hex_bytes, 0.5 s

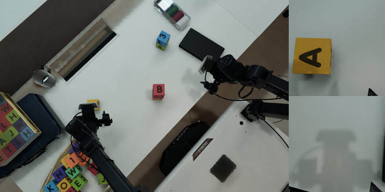R 280 911 238, -43 87 23, 48 0 88, 75. L -224 965 72, -4 79 61, 100 -1 8, 75. Camera 1059, 0 99 16, 100 0 0

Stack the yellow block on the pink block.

8008008008008008002257CB74383080080080022C
